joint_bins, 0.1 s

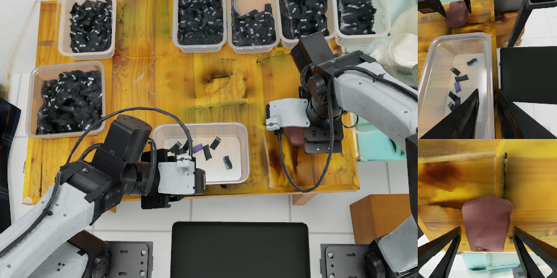R joints 23 100 57 -48 0 -70, 262 -157 21, -1 -1 -100, 100 5 -1, 88. L joints -28 60 20 -23 31 54, 149 89 49, 10 -64 -76, -99 -4 -10, 33. Camera -1 2 849, 28 6 -96, 2 -100 -6

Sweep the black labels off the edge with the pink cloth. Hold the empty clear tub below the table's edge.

128 125 131 122 128 128 228 131 121 133 113 129 131 87
